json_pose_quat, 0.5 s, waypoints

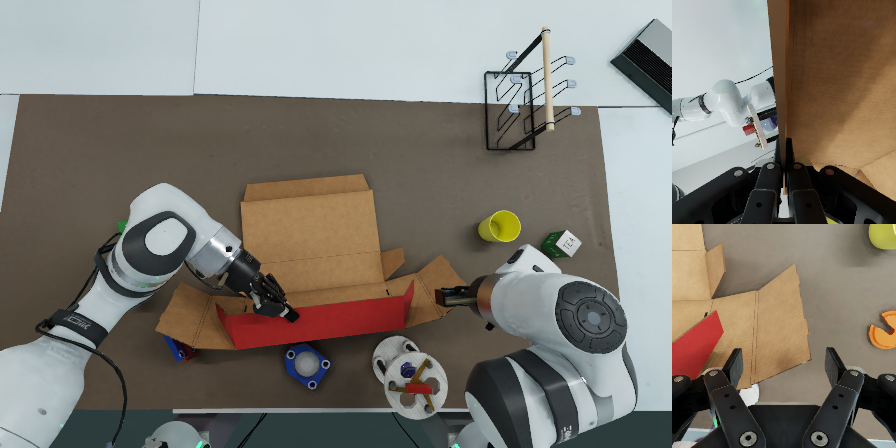R 426 -262 194, 3 -1 -100, 9 -100 2, 74. L 376 81 185, -62 -70 -34, 41 7 -91, 4. Camera 458 11 882, 15 -2 -99, 1 -100 2
{"right": {"position": [0.426, -0.262, 0.194], "rotation": [0.007, 0.999, 0.047, 0.017], "gripper": 0.074}, "left": {"position": [0.376, 0.081, 0.185], "rotation": [0.132, -0.388, -0.721, 0.559], "gripper": 0.004}}

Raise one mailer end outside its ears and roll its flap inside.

{"right": {"position": [0.423, -0.262, 0.202], "rotation": [-0.002, 0.999, 0.048, 0.019]}, "left": {"position": [0.468, 0.086, 0.174], "rotation": [0.205, -0.304, -0.681, 0.634], "gripper": 0.000}}
